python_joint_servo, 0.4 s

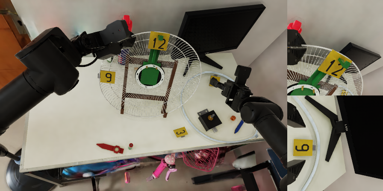R joints -59 -73 76 -71 -95 15 -11, 617 -597 96, 74 -19 -65, -24 -97 1, 72. L joints -83 19 -64 -83 26 45 -25, 660 -118 363, 62 -63 -47, -76 -32 -57, 3. Camera 158 -11 893, 44 -20 -87, -15 -98 14
right.servo_j([-1.030, -1.266, 1.333, -1.233, -1.661, 0.266, -0.200])
right.gripper.move(0.072)
left.servo_j([-1.443, 0.326, -1.120, -1.456, 0.458, 0.787, -0.445])
left.gripper.move(0.003)

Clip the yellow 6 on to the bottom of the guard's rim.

right.servo_j([-0.932, -1.237, 1.354, -1.182, -1.663, 0.090, -0.159])
right.gripper.move(0.074)
left.servo_j([-1.443, 0.325, -1.124, -1.454, 0.459, 0.792, -0.450])
left.gripper.move(0.000)
